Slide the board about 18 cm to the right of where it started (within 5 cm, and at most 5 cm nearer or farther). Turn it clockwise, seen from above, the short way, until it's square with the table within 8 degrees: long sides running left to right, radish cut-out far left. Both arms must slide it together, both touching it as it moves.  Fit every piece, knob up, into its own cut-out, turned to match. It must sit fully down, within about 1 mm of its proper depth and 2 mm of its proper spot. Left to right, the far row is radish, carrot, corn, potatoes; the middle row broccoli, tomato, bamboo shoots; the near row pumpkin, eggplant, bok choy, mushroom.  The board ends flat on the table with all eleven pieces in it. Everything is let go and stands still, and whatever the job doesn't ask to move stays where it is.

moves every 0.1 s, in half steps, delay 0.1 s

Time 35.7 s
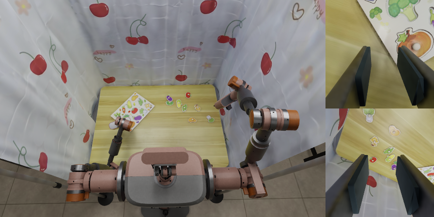C561 R582752400482593533417503445027e575632314 L422824394488594532593500535026e414808311

R454370579547530527500e505480422
R458354571548532529500e506482414
R465338560550534531500e507484408
R474326546550536535500e506490404
R487320527548538539500e505494399
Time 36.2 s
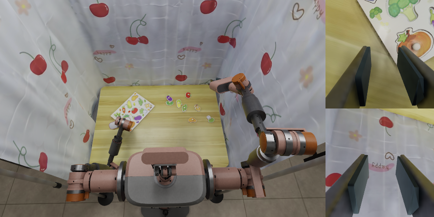C561 R571715419477562575404497473027e577628293 L422824394488594532593500535026e414808311

R499320508545538541500e506500396
R508324487542538544500e508506395
R516332468539538546500e506512394
R523350451534536547500e508518395
R527370435531532549500e507524398
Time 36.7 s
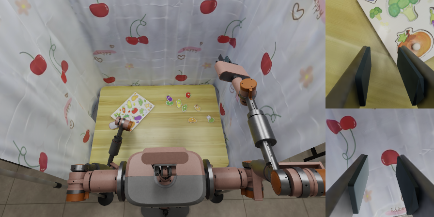C561 R573670418493522597407463501027e578629266 L422824394488594532593500535026e414808311

R527390425527530547500e504530400
R528412420523528545500e501536407
R527434415519526553500e502538412
R520452416515520544500e504540418
R516468417512518543500e506542424
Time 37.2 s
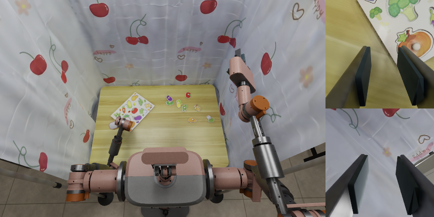C561 R581646398515502599435425511027e580637243 L422824394488594532593500535026e414808311

R513482423508516541500e506540434
R505492432506512535500e505538442
R502500439505508531500e505536449
R499504448503506525500e504532458
R498506460501504522500e502526466
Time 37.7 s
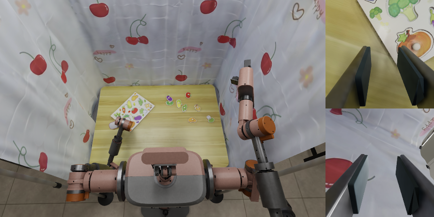C561 R584643380526503597464407512027e581647227 L422824394488594532593500535026e414808311

R496506471501502514500e501520477
R497502482500502507500e501512487
R500500493e502504496
hold
hold
